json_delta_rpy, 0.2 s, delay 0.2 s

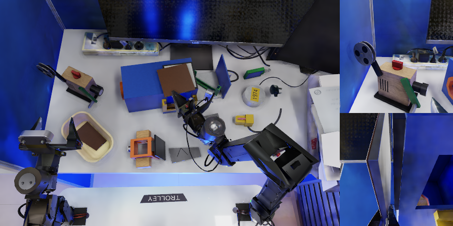R 356 -43 135, 82 57 -1, -1 -1 -100, 5. L 254 306 172, 100 -2 -1, -2 -100 0, 88. Camera 7 -2 856, 37 -3 -93, -2 -100 3

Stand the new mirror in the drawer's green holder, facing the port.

{"right": {"position": {"x": 0.0, "y": 0.0, "z": 0.4}, "grip": 0.00}}
